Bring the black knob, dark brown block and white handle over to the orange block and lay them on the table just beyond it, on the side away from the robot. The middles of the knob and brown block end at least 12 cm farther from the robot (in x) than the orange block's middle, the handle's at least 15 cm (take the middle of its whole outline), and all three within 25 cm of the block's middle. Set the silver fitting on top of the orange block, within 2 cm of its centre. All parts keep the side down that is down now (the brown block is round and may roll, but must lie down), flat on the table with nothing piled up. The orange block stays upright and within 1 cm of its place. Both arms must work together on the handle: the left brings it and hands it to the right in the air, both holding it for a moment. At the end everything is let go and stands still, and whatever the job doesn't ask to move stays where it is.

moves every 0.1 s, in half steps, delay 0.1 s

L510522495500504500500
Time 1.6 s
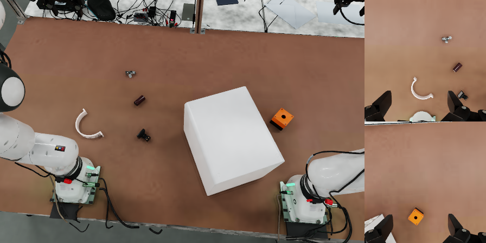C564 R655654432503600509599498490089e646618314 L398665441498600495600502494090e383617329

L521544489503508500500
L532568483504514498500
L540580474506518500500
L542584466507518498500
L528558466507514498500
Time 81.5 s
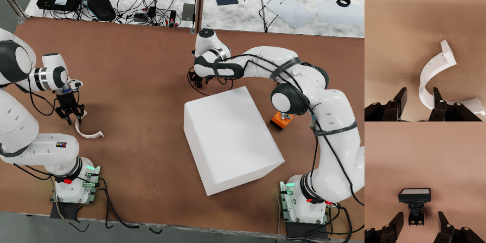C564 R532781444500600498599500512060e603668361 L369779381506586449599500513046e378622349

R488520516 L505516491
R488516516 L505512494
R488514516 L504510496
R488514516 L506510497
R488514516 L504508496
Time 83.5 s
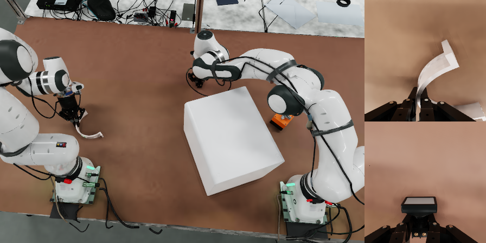C564 R530784446500600500599500513027e602672362 L370782380507587450599499513009e378623350

R503500497
R503500497
R503486497 L497484500
R503472497 L497470500
R501442499 L497442500
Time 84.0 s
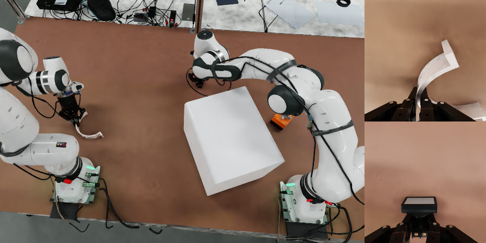C564 R531784446500600499599500513027e602671362 L370781380507586450599499513009e378622350

R499416499 L497416500
R499408499 L497404500
R497412497 L497404500506500503491
R497442494 L496428496509500502491
R495472493 L495454493507500504491
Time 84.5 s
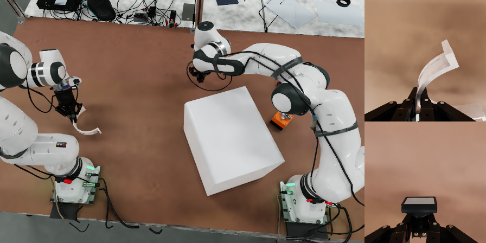C564 R531770447502600500599498513027e603666360 L370770381507585448599499512009e378620343

R494494492 L494476489506500503491
R493504490 L495488485
R494504492 L495492485
R491500495 L495492485
R490498496 L497492489
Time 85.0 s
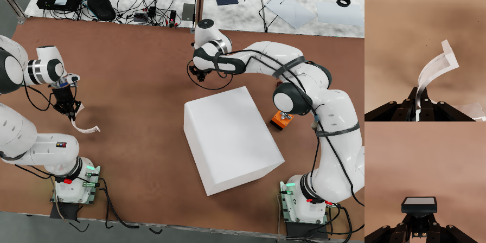C564 R532769446502600500599498513027e604665359 L370767381507586449599499512009e378619338

R490496496 L498492493
R491498498 L500492497
R496498499
hold
L500504503
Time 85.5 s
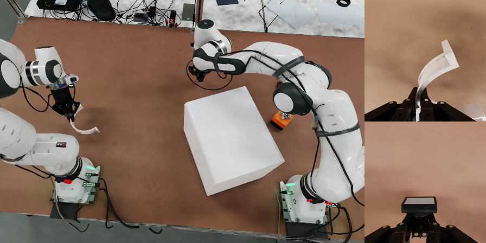C564 R531768446501600500599499513027e604664359 L369765379506587450599500512009e378618334

L499506504
L499506504
L499506504
L499506504
L499506501
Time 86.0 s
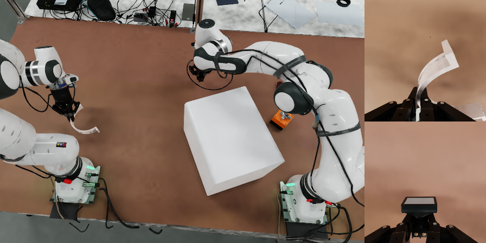C564 R531768446500600500599500513027e604664359 L369765380506587451599500512009e378618333

L499506501
L499506501
L499506501
L499504501
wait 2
L499498504
L499498504
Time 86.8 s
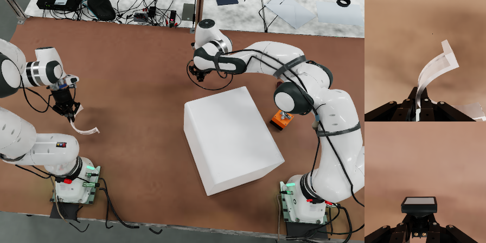C564 R531768446500600500599500513027e604664359 L369766379506587450599500512009e378618334

L499498504
hold
hold
hold
hold
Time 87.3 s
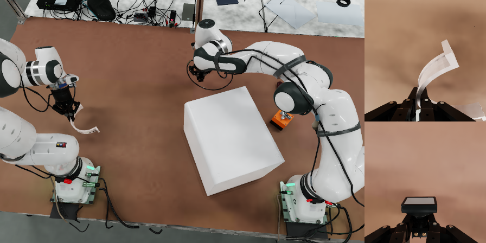C564 R531768446500600500599500513027e605663359 L369766380506587451599500512009e378618335

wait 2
R523500508
R547500511500504500490
R576500515 L511496502
R597496516500508500490 L520496508
R605494513499508499490 L529494510500498500491
R582492505499506499490 L527494509
R581490498500506497490 L542494514499494499491
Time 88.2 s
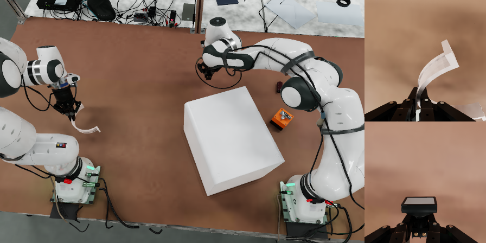C564 R544769450499600499600501509027e610660360 L370766381505587451599501512009e378618335

R582492497 L556492519499492499491
R590494496501506499490 L572492525498492496491
R578494495 L565494521498492496491
R585494494501506499490 L568494524498492496491
R587492491501506499490 L572492525498492496491
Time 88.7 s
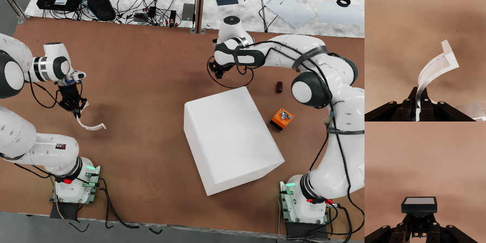C564 R558769452499600499600501506027e617653359 L377765385505587451599502513009e380618336

R596492490500506497490 L579490529500490494491
R577492490 L569492523498492496491
R580492487501506499490 L570492524497492494491
R583492484501506499490 L573492524497490494491
R593492479501506499490 L580492528498490493491
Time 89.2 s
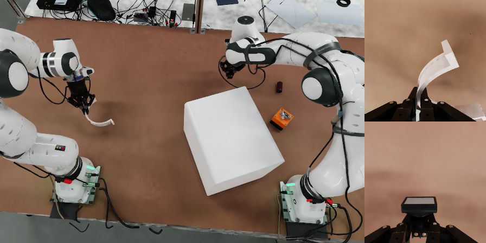C564 R573769451500600499600500502027e623648357 L387763389506587451599502515009e382619338

R577492481 L569492523500492494491
R580490478500506500490 L570492524498492496491
R581490477500506500490 L575490525498490496491
R589490474500506500490 L582490529497490494491
R575490477 L569492523497490494491
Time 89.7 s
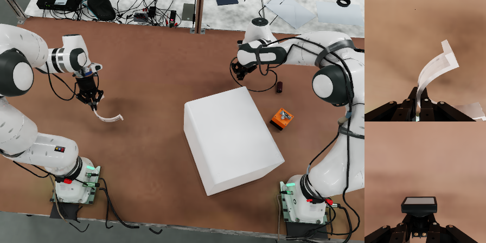C564 R588769449500600499600500498027e628642354 L398762394507587452598502518009e384619341

R577490473501506499490 L570492524497490494491
R578490471503506500490 L575492525498490493491
R585490467503506500490 L580490528498490493491
R571490470 L570490521498492493491
R575488469501506499490 L572488523497492494491
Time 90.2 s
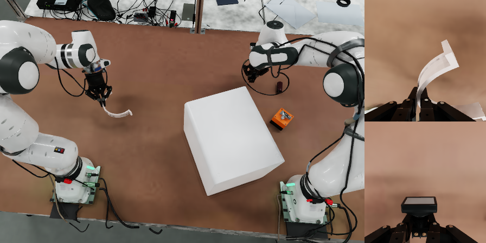C564 R603769445500600499600500494027e633638350 L408761399508587452598502521009e387621345

R577488470500506500490 L575488525497490494491
R585488470500506500490 L582488529497490494491
R570488474 L570490524498490493491
R573488474503506500490 L573490524498490493491
R575488471503506500490 L576490524498490493491
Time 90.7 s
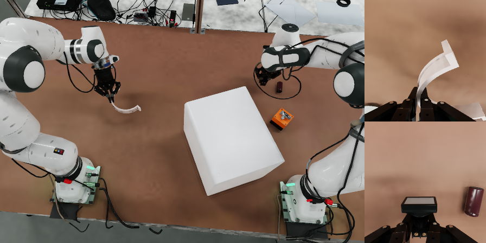C564 R618769440500600499600500491027e638633346 L419760404509587452597502523009e389622348

R584488468503506500490 L583486528497490494491
R567488475 L570488521497492494491
R570488474501504499490 L575488525497492494491
R573488474501506499490 L580488528497490492491
R575488474501506501490 L586486530497488492491
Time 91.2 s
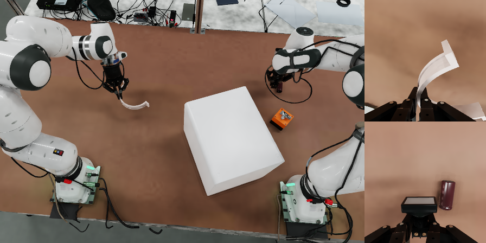C564 R632768435500600499599500487027e642630342 L429759408510588453597503526009e392624352

R584490471501506501490 L595484536495488493491
R589490471503506500490 L602482537497488494491
R578490474503506500490 L593484534495490493491
R573492474 L598484536497490492491
R571494476503506500490 L599484537497490492491
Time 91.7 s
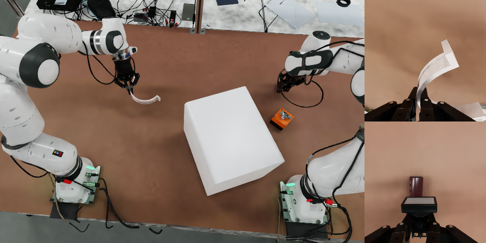C564 R648769430500600499598500482027e646628339 L443757414512588454595503530009e396627357

R560494479 L589484533495490493491
R561498480500504500490 L593482534495490493491
R560502482501504501490 L599480537495488493491
R552502485 L591482534497490492491
R550508487503504500490 L595480536497490492491
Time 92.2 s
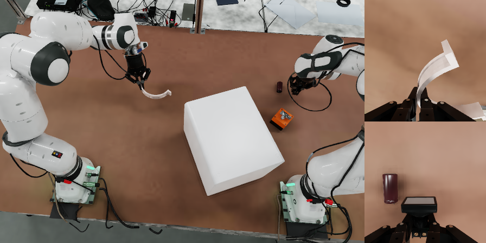C564 R660770426500600499598500479027e649627338 L456755421513588454594503533009e400631362

R548514487 L599480537495490490491
R539514490 L592480533494490492491
R532520494501502499490 L595480536494490492491
R527528497 L601478538494488492491
R523530502 L592478536495490490491
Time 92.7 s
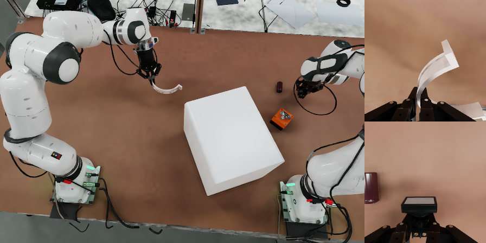C564 R668773422500600499597500477027e651628338 L470754427515588455593503536009e405637368

R517536505 L596478537495490490491
R512538508 L599476537495490490491
R507536510 L593476534495490490491
R506530511 L588476532495490490491
R506524511 L579478529494490492491
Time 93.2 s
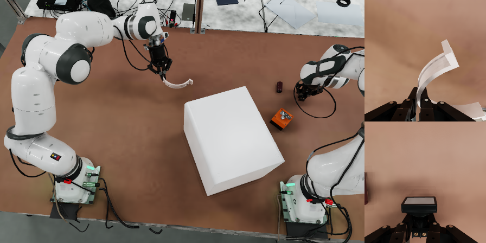C564 R670778421500600499597500477027e652629340 L483753433516588456592503540009e411643373

R505518513 L569478525494492492491
R505516513 L560478523495492490491
R506514514 L555478520495494490491
R506510514 L542478514495494490491
R505510513 L539478511495494490491
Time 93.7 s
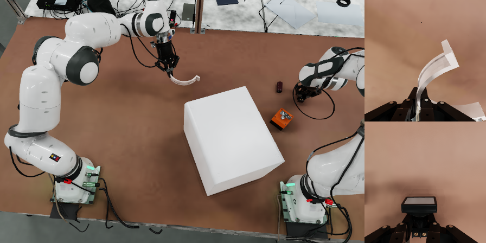C564 R670781421500600499597500477027e652631342 L492752437517588456591503542009e415649376

R506510514 L537478510495494490491
R506510514 L537478510495494490491
R506510514 L540478510495494490491
R505512513 L540478510495494490491
R503510514 L534478507494496492491
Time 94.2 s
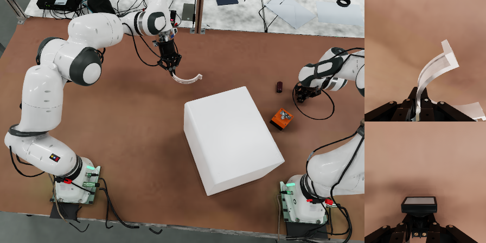C564 R670782421500600499597500477027e652631343 L495752438518588457590503543009e416651377

R505508515 L528478504494496492491
R505506515 L524480503495496490491
R505506515 L521480503495496490491
R505506515 L520480502495496490491
R503506514 L520478502495496490491
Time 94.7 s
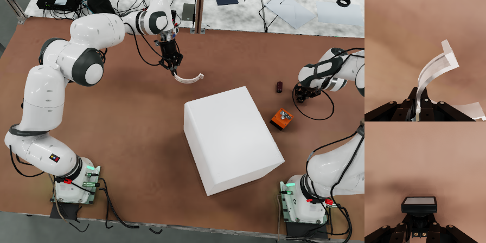C564 R670782421500600500597500477027e652631343 L496752439518588456590503543009e417653378

R505504513500500500523 L517480502497496492491
R505502510500500500523 L511486502497498494491
R502500507500500500523 L504494501
R499500501500500500516
hold
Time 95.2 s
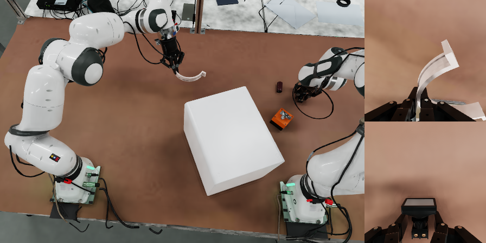C564 R671783423500600500597500477048e653632344 L499749439522587455590500544009e416653378

R496500496
R496498496
R497498494
R498498496
R498498496
R500498494
R500498494
R500498494
R500498494
R498498496
R498498496
R498498496
R498498496
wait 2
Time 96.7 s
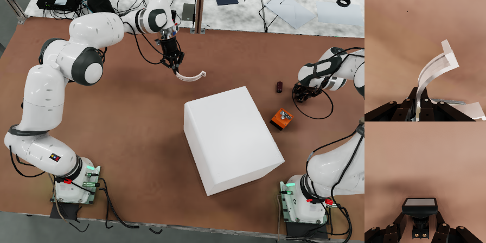C564 R671783423500600500597500477050e653632345 L499749439522586455589500545009e416654379

hold
hold
hold
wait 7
R501476501
R501452501
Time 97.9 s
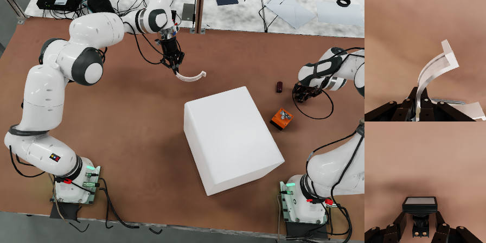C564 R670783422500600500597500477050e652631343 L499749439522586455590500545009e416654379

R486414503499504501500
R469384504499508501500
R445394507497514500500
R427414509499518499500
R417442508499520499500
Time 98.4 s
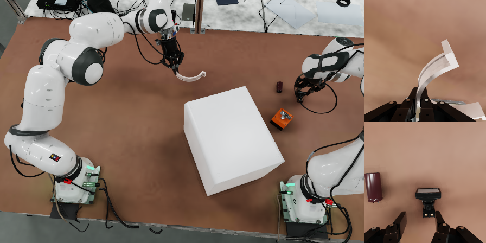C564 R665767423499600498596501473050e650626335 L499749439522587455590501545009e416654378

R439472507499514499500
R438486505497516500500
R434488507496518499500
R421484509497520500500
R434482513497516500500
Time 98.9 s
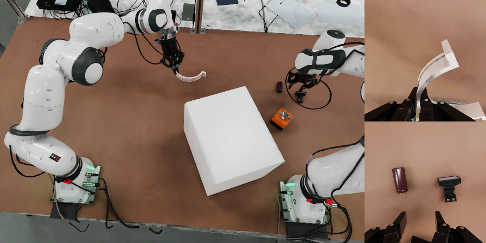C564 R651761422498600497593500464050e646624330 L499749439522587455590501545009e416654378

R430480517497516500500
R426478519497518500500
R416478523497520500500
R433482523499516501500
R429484521499516501500
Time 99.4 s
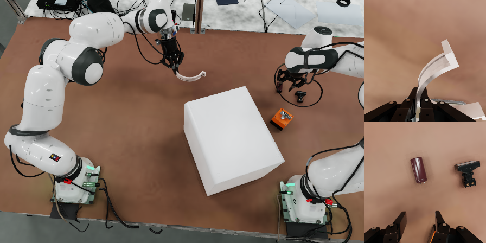C564 R637758422498600495589500455050e643623328 L499749439522587455590500545009e416654378

R426482521499518501500
R416480523497520500500
R430484523497516500500
R426484524497518500500
R423484524499520501500
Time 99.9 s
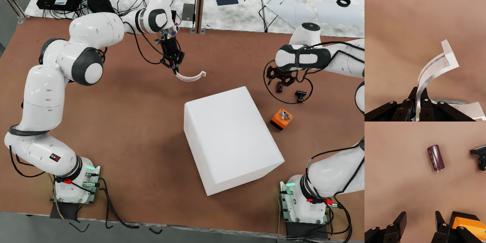C564 R623754423496600494585500447050e640623328 L499749439522587455590500545009e416654378

R413484526497522503500
R430490526499516501500
R427490526496516502500
R423492527496518502500
R411492529496522502500
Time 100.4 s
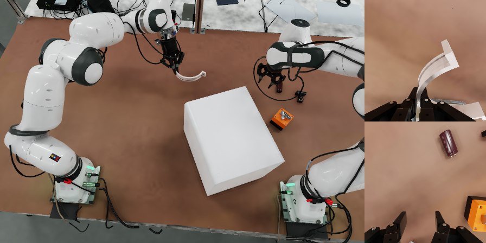C564 R609750423494600493579500439050e637623328 L499749439522587455590500545009e416654378

R425498531497518500500
R422500532496518502495
R418500533496518502495
R408498535496520502495
R425500534496516502500
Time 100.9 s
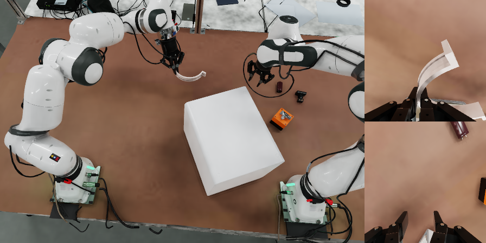C564 R595747423492599492573500431045e635624329 L499749439522587455590500545009e416654378

R421500533497518503500
R416498532497520503500
R407496534494522503500
R423498530496518502500
R418498533496518502500
